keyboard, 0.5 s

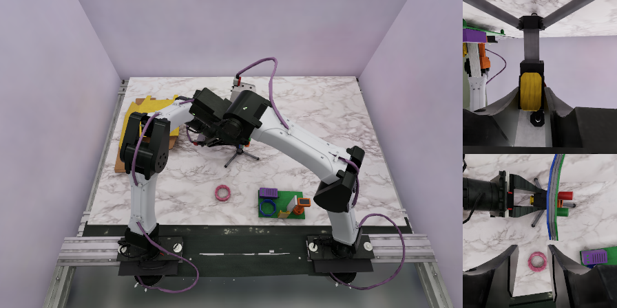R 8 596 397, 7 75 65, 98 9 -20, 37. L 23 746 464, 77 61 -19, 26 -2 97, 26. Camera 848, 0 88 48, 100 0 0

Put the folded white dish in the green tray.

R> a1 s2 L> x26
